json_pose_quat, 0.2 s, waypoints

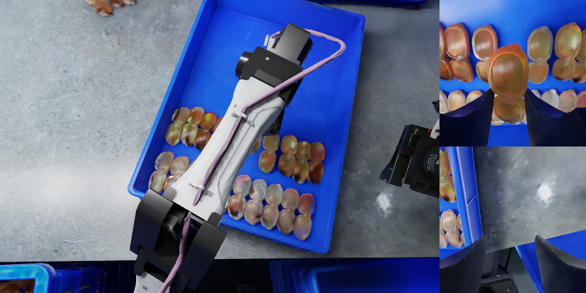R 286 -339 186, 38 -11 -92, -30 -96 -1, 55. L 413 -89 117, 26 -11 -96, -28 -96 3, 34. Camera 163 17 706, 33 -4 -94, -1 -100 4
{"right": {"position": [0.286, -0.339, 0.186], "rotation": [0.025, 0.969, -0.148, 0.197], "gripper": 0.055}, "left": {"position": [0.413, -0.089, 0.117], "rotation": [0.037, 0.980, -0.138, 0.137], "gripper": 0.034}}

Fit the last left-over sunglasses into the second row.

{"right": {"position": [0.286, -0.339, 0.187], "gripper": 0.056}, "left": {"position": [0.408, -0.094, 0.091], "rotation": [0.020, 0.981, -0.141, 0.129], "gripper": 0.023}}
